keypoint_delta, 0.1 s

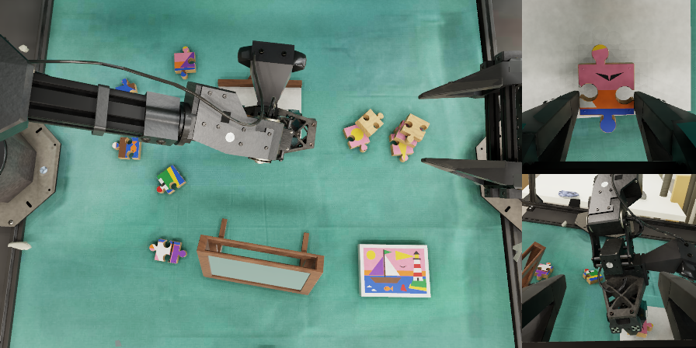R 186 396 128, -100 5 -1, -2 -16 99, 65. L 4 624 204, 1 93 37, 100 3 -9, 37. Camera 664, 0 98 19, 100 0 0

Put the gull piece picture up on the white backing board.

R500500500 L516492512490496507513500499
